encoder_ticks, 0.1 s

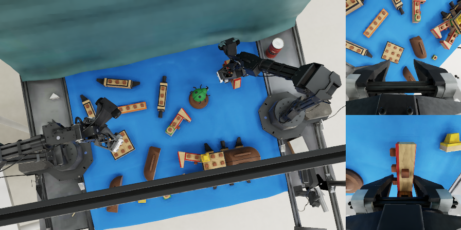R joints -51 -2 43 1 48 38, 203 -286 50, -2 -2 -100, 15 -99 2, 42. L joints 4 -36 30 0 75 -40, 11 228 270, 6 -34 -94, -71 -67 20, 53. Camera -193 47 1399, 20 -3 -98, -18 -98 0
1470,2021,2534,2065,2595,2485,42,2095,1637,2386,2043,2901,1590,53

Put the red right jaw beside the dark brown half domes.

1478,1932,2450,2057,2741,2500,0,2093,1651,2383,2043,2901,1588,55
